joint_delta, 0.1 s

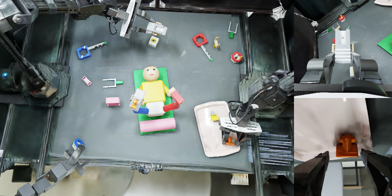R joints 34 -13 69 65 25 73, -208 -318 26, -52 7 -85, -11 -99 -1, 47. L joints 41 8 28 -86 32 -37, 225 24 149, 1 -85 -52, -84 28 -47, 31. Camera -292 25 909, 28 0 -96, 5 -100 1

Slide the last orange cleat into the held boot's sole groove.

R500506505486501514499 L500500500500500500469
